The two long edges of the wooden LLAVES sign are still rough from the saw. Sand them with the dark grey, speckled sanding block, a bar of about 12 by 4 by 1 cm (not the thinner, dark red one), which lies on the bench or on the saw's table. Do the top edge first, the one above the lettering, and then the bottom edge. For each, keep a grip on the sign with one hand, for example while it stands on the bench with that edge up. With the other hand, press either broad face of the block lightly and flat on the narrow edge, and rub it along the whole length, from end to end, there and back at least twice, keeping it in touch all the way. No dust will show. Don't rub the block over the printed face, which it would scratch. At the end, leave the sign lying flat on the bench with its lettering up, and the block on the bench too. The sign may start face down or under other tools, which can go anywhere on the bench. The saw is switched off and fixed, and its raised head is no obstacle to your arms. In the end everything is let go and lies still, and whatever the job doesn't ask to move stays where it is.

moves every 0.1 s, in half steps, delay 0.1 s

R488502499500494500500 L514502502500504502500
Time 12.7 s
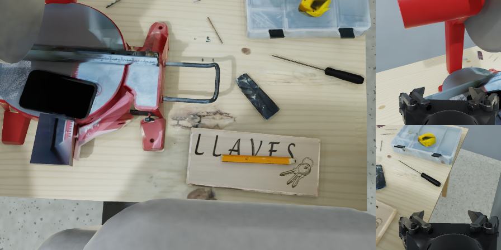C579 R615723292484583554594498533090e619631165 L387682302531556577592504460090e385653162

R478506496500490500500 L526506501500510502500
R451514490498478500493e514462520 L562514505499522506500e477454509
R425522485496466500493e521452531 L588522506497532508500e466442518
R402530477494456497488 L616530505495542509495
R392532478496452498491 L628532507497546512495
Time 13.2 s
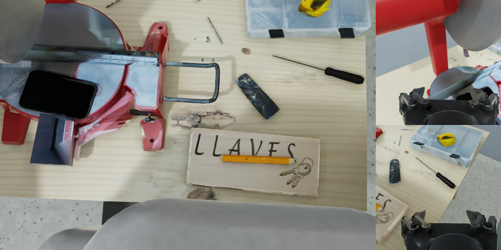C579 R602726290473583548585496553082e622627170 L403686304543559568581509441089e379646168

R384532477496450500488 L634532505497548512493
R384534477494450499492 L636530505497548512500e436466587
R384532477494450499488 L634530505497548512495e433466607
R384530479496448500492 L633532503496548514500
R384530479496448500488 L630532505496548514495
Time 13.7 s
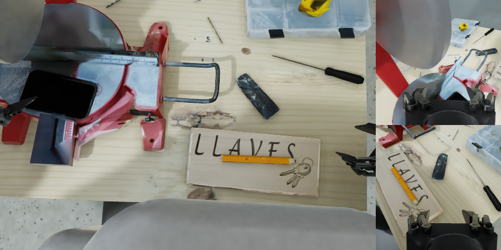C579 R575733286458585530554497584064e630627185 L437693306561566544547514413080e365639192

R382530478496448500492 L628530505497548512500
R380530476496448500488 L628530507497548512495
R382530476496448500492 L624532508497546512500
R396534478496456500491 L624532508497546512495
R407538483496464500495 L624534510496546514500
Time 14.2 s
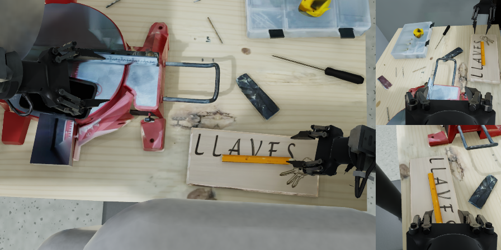C579 R548741281451587509514498599049e637632209 L471701307566574514504515401074e361635237

R435542489498478500500 L623532512496546514495
R455542493498488500500 L621532512496546514500
R477534491 L619534516499544512500
R487522494 L621534516499544512500
R496512496 L613544517497542512500e642486635
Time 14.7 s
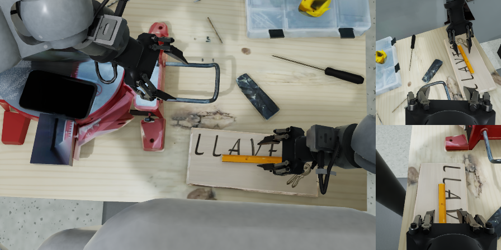C579 R538749280450587502504499600047e638638226 L503709309557581486461511408069e383632283

R498506496 L608550522497540512500e648492613
R500504498 L595560529499536512500
R500504498 L593566531499532510500
R502502496 L585574530499530512500
R502502496 L585574528499530510500
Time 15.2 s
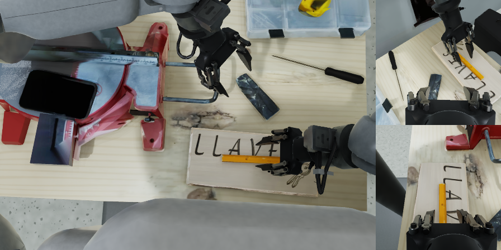C579 R538749280450587502504500600047e638638227 L529723312540585466431504428069e419635306

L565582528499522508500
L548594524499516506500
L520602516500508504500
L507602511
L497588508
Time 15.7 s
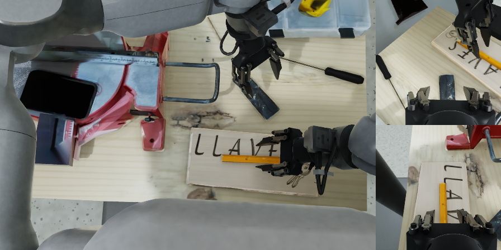C579 R538749280450587502504500600047e638638227 L540746316532586461422501438069e443645310

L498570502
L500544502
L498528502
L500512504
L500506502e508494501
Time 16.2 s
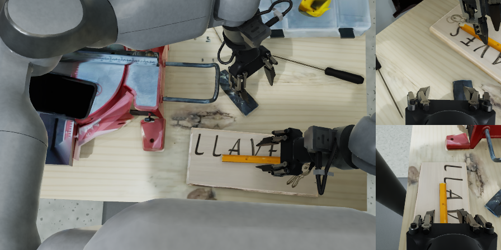C579 R538750279450587502504500600047e638638227 L540756316532586461422500438069e446652309

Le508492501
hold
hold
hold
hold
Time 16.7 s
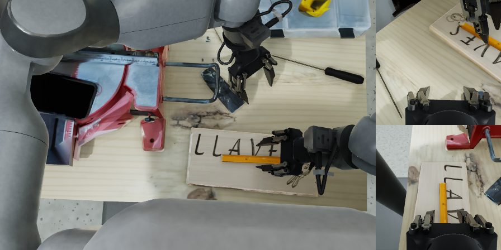C579 R538750279451587502504500600047e638638227 L540757316532586461422501438069e447651309

R500504500
R500508498
R498508498
R496508498
R496506500
R498506500
R498506502
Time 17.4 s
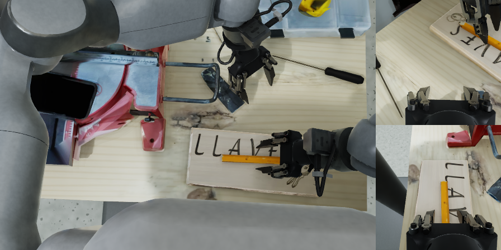C579 R538752279451587502504500600047e638639228 L540757316532586461422501438069e447651309

R498508500
R498510500
R498506500
R498506500
R498508502
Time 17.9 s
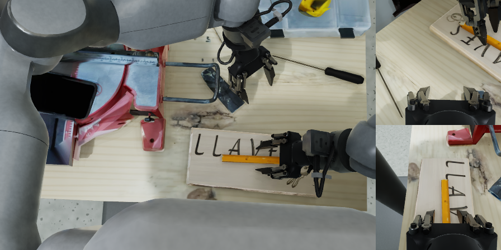C579 R538753278451587502504500600047e638639229 L540757316532586461422501438069e447651309

R498510502
R496508502
R496506502
R498506502
R498508502
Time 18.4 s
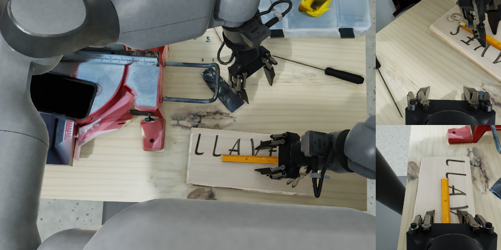C579 R538755278450587502504500600046e637640230 L540757316532586461422501438069e447651309

R500510500
R500500500
R500500500
R500500500
R500498500
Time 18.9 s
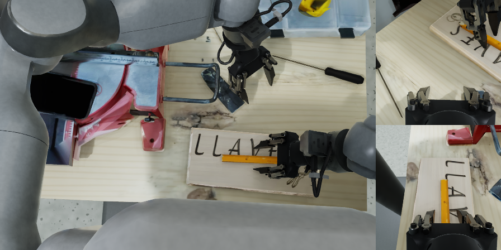C579 R537755279450587502504500600046e637640230 L540757316532586461422501438069e447651309

R500496500
R500494502
R500494504
R497494506
R498496504
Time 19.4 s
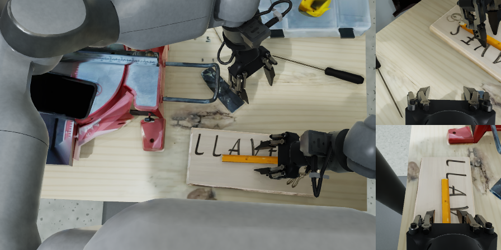C579 R538755278451587501504501600046e637640230 L540757316532586461422501438069e447651309

R498496504
R497492506504500502478
R497490506504500504478
R499492506502500502460
R502496504502500500472
R500498504502500500485
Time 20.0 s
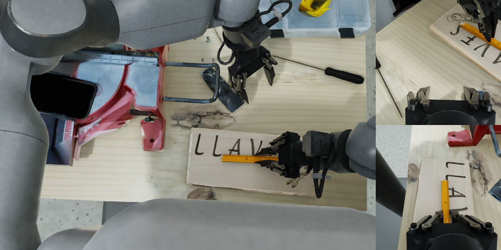C579 R538754279449586502504500600000e638639229 L540757316532586461422501438069e447651309

hold
hold
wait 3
R500492502
R500484502
R511468505500504500500
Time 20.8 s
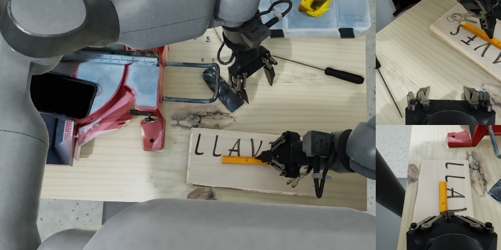C579 R537752279449586503504499600000e638638226 L540757316532586461422501438069e447651309

R521458508500506500500
R548460522502516498500 L498498500504500504500
R569468530502524498500 L494498497507500507500e506478505
R592482537500534498500 L491496491517500514500
R606492542500538500500 L483498488524500521500
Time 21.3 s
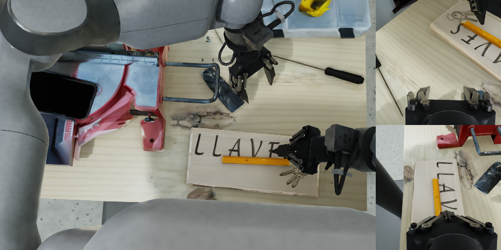C579 R549744283450586510518499598000e638634215 L539757317528590467423500436069e448648309

R609502555500542498500 L484494480530502523500
R606508562500546498500 L478494479533502528500
R593514571500548498500 L474494479533502528500
R588522574500548498500 L477494475531500526500
R573522569500544500500 L476498477527500525504
